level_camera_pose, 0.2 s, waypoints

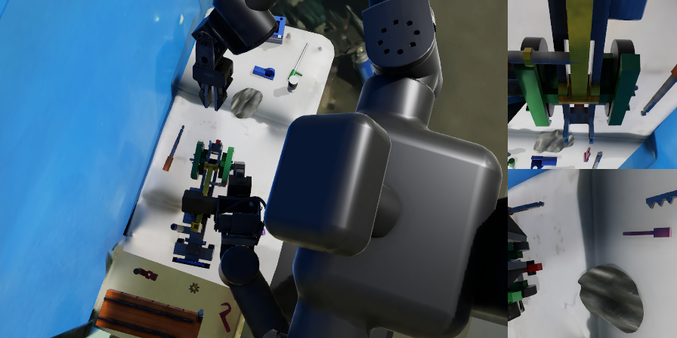R -100 1051 373, -7 87 -48, 94 -10 -32, 20. L -38 1117 218, -2 69 72, 13 -71 69, 15. Camera 1150, 0 98 19, 100 0 0
R475763343493587452594490468020 L490779304498569572513429569015

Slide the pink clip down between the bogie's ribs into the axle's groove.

R479765359487583445592490463019 L490779304498569572513429569000
